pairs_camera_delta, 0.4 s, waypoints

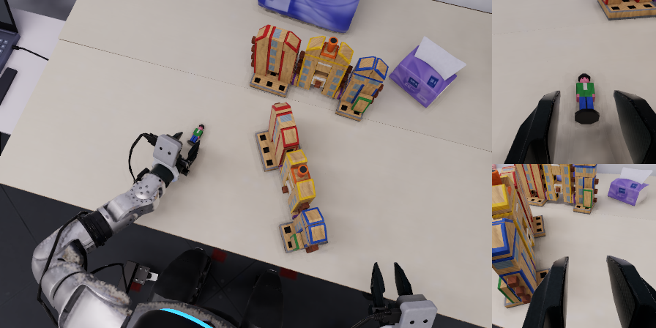R 240 180 642, 0 -82 57, 100 2 3, 30. L -132 -55 867, 42 -70 58, 89 44 -12, 42. Camera 857, 0 -29 -96

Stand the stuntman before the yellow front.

R: position x=+37 y=+34 z=+21 rotation rx=-3.5 ry=+1.3 rz=+4.4 grip=+1 | L: position x=+0 y=-1 z=+0 rotation rx=+0.0 ry=-0.2 rz=-0.1 grip=+1
